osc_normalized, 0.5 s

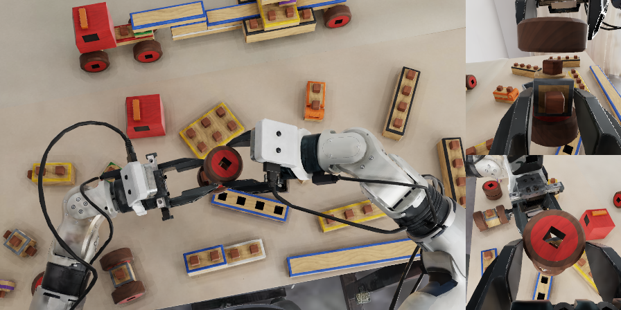R 297 -5 203, 13 85 -51, 99 -12 6, 51. L 299 30 156, 15 -99 3, -98 -16 -14, 31. Camera 70 17 929, 31 -3 -95, -10 -100 0

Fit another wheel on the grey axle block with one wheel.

[0.006, -0.004, -0.022, 0.000, 0.000, 0.000, 0.75, 0.000, 0.000, 0.000, 0.000, 0.000, 0.000, 1.00]
